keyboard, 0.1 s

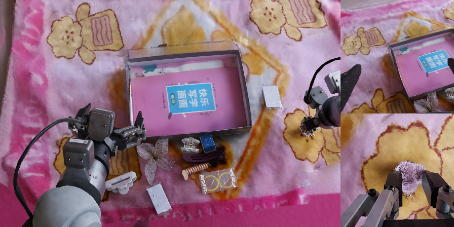R 357 1041 384, -6 99 15, 93 0 37, 26. L -112 800 338, 13 56 82, 99 0 -16, 100. Camera 1064, 0 93 38, 100 0 0

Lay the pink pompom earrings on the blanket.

R> a1 r1 w1 x26
